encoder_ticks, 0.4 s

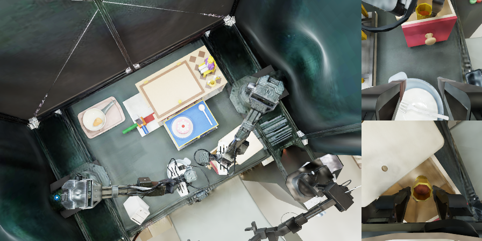R joints 33 8 23 0 57 65, -206 -172 75, -1 0 -100, -86 51 1, 40. L joints -27 11 16 28 30 -43, -184 3 134, -5 -61 -79, -100 9 0, 41. Camera -109 9 1459, 12 -7 -99, -48 -88 0
2426,2138,2314,2049,2696,2785,40,1736,2173,2229,2367,2394,1559,41

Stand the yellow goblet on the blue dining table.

2431,2124,2304,2045,2726,2791,32,1736,2173,2229,2367,2394,1559,42
